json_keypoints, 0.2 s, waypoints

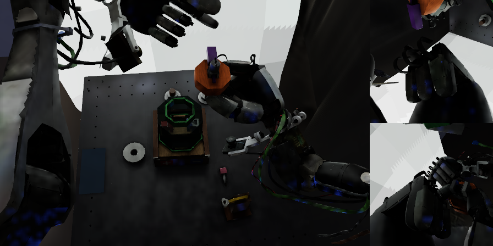R 487 -44 238, -4 60 80, -100 4 -9, 24, tips 40 95 66, 43 44 72, 23 74 2, 36 73 -13, 47 71 -29. L 547 -43 344, -14 -99 9, 40 -14 -90, 44, tips 34 -107 78, 32 -36 81, 25 -73 17, 41 -70 5, 56 -67 -8. Camera 160 47 690, 50 -6 -86, -13 -99 0
{"right": {"points": [492.7, -115.8, 142.3, 509.2, -44.7, 240.0, 465.5, -42.8, 236.2], "thumb": [40.4, 94.6, 65.6], "index": [42.6, 44.2, 71.6], "middle": [22.7, 74.2, 1.9], "ring": [35.9, 73.0, -12.9], "little": [47.2, 70.9, -29.1]}, "left": {"points": [564.2, 75.3, 333.2, 559.9, -47.5, 315.0, 534.1, -38.5, 372.6], "thumb": [33.7, -107.1, 78.4], "index": [31.6, -35.9, 80.8], "middle": [25.5, -73.2, 16.8], "ring": [40.7, -69.8, 4.8], "little": [56.3, -66.6, -7.7]}}

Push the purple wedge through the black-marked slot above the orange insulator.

{"right": {"points": [492.8, -115.9, 142.6, 497.5, -44.2, 239.2, 477.6, -43.3, 237.4], "thumb": [40.5, 95.1, 65.6], "index": [42.6, 43.9, 71.7]}, "left": {"points": [573.0, 68.4, 345.6, 563.7, -54.4, 321.8, 527.3, -42.1, 383.6], "thumb": [33.7, -107.7, 78.4], "index": [31.7, -36.2, 80.7]}}
